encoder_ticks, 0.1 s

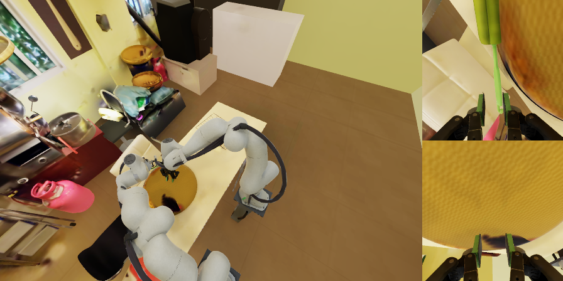R joints -24 27 44 -120 9 139 83, 531 -22 113, -13 38 -92, -95 -31 0, 38. L joints 1 56 -29 -73 26 140 98, 769 -7 76, 23 -19 -95, -76 58 -30, 29. Camera 63 148 1184, 31 -48 -82, -85 -53 0
1774,2353,2551,688,2153,3625,2992,38,2057,2689,1720,1221,2341,3636,3165,29

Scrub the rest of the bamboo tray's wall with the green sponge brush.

1797,2391,2525,687,2136,3660,2990,38,2016,2726,1747,1304,2336,3557,3141,29
